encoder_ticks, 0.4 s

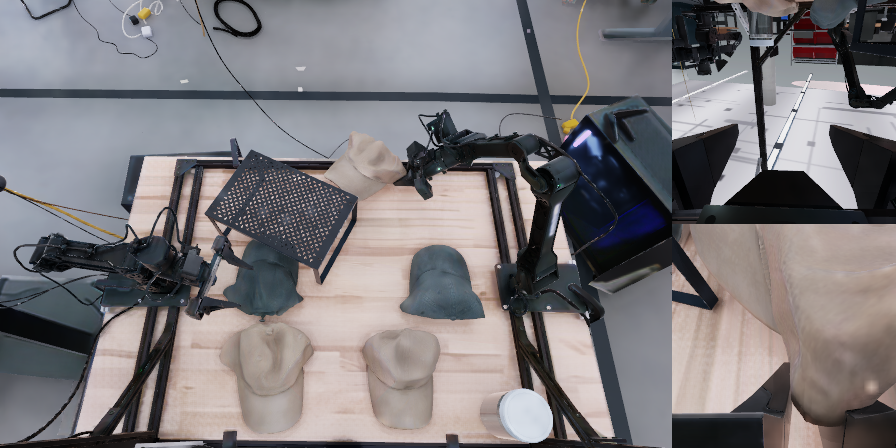R joints -61 114 63 -13 -50 -40, 292 -148 54, -13 80 -59, 97 -3 -25, 8. L joints -8 2 0 1 7 -1, -55 223 190, -25 -97 0, 97 -25 0, 80. Camera -305 18 1029, 43 0 -90, 1 -100 0
1357,3348,2767,1896,1481,1592,8,1953,2067,2048,2063,2123,2037,80

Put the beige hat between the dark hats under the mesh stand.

1448,3390,2819,1952,1526,1637,0,1953,2067,2048,2063,2123,2037,80
